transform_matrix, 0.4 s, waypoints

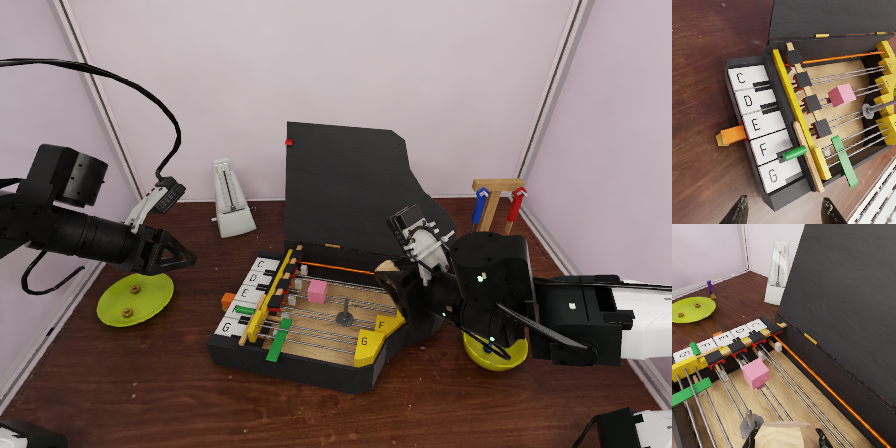R 211 -89 239, 74 59 -34, 63 -77 4, 30. L 255 236 234, 39 -62 -68, -56 -75 36, 43. Camera -163 -8 630, 78 -1 -62, -2 -100 -1
right matrix: 0.242 0.632 0.737 0.211 0.240 -0.774 0.585 -0.089 0.940 0.035 -0.338 0.239; gripper: 0.030
left matrix: 0.734 -0.555 0.390 0.255 -0.236 -0.748 -0.620 0.236 0.636 0.363 -0.681 0.234; gripper: 0.043

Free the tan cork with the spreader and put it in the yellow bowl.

right matrix: 0.679 0.389 0.623 0.209 0.245 -0.920 0.307 -0.187 0.692 -0.056 -0.720 0.183; gripper: 0.000
left matrix: 0.772 -0.464 0.435 0.276 -0.328 -0.876 -0.353 0.375 0.545 0.130 -0.829 0.143; gripper: 0.037
